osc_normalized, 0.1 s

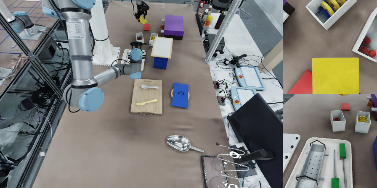R 323 -197 176, -7 70 -71, 100 9 -1, 45. L 323 415 161, 9 5 -100, -78 -62 -10, 70. Camera 419 -1121 994, -3 57 -82, 100 7 1

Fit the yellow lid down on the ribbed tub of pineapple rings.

[0.000, 0.000, 0.000, 0.000, 0.000, 0.000, -0.02, 0.100, -0.107, -0.046, 0.028, -0.003, -0.146, 0.32]
